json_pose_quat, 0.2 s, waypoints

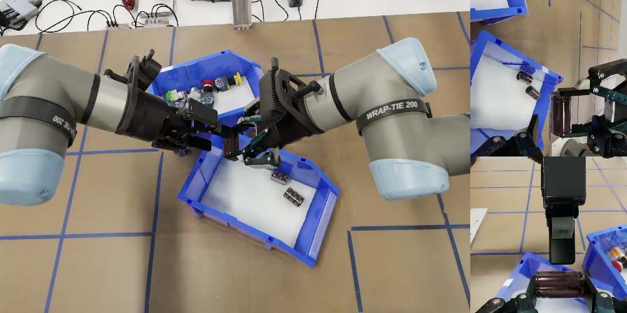R 429 18 263, 1 77 -64, 100 -1 0, 52. L 429 48 285, 0 -77 -64, 0 -64 77, 61. Camera 176 -7 766, 41 4 -91, -2 -100 -5
{"right": {"position": [0.429, 0.018, 0.263], "rotation": [0.299, -0.643, -0.638, -0.302], "gripper": 0.052}, "left": {"position": [0.429, 0.048, 0.285], "rotation": [0.423, 0.906, -0.001, 0.001], "gripper": 0.061}}

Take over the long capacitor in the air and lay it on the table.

{"right": {"gripper": 0.012}, "left": {"position": [0.430, 0.027, 0.266], "rotation": [0.423, 0.906, -0.002, 0.000], "gripper": 0.060}}
